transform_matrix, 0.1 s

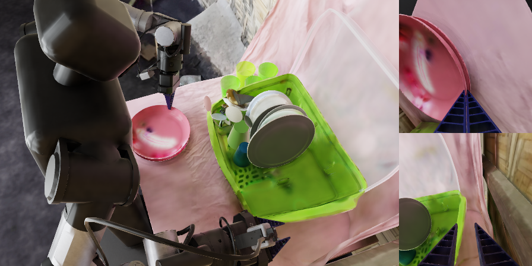R 327 -415 298, 96 -4 -29, -9 -99 -15, 31. L 240 183 42, -28 -38 -88, 55 69 -47, 3. Camera 88 -497 1026, 19 47 -86, 93 -38 0
right matrix: 0.279 -0.086 0.956 0.327 -0.167 -0.985 -0.040 -0.415 0.946 -0.148 -0.289 0.298; gripper: 0.031
left matrix: -0.786 0.553 -0.276 0.240 0.618 0.690 -0.378 0.183 -0.019 -0.467 -0.884 0.042; gripper: 0.003

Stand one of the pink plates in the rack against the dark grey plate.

right matrix: 0.279 -0.087 0.956 0.327 -0.168 -0.985 -0.040 -0.415 0.946 -0.149 -0.289 0.298
left matrix: -0.788 0.550 -0.275 0.240 0.615 0.692 -0.378 0.183 -0.018 -0.467 -0.884 0.042; gripper: 0.000
